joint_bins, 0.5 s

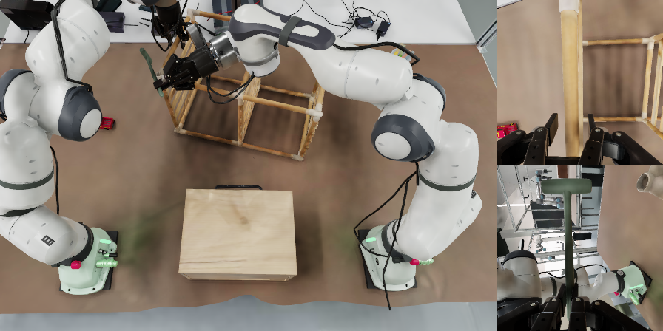R joints 36 30 18 -81 77 124 -11, 368 217 454, -39 89 -24, 4 -24 -97, 12. L joints -33 34 10 -63 -5 96 -8, 647 213 338, -1 0 -100, -27 -96 1, 43. Camera -205 -8 1160, 42 -2 -91, -2 -100 2

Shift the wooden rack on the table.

128 129 128 129 127 128 128 0 128 127 128 125 129 131 128 10
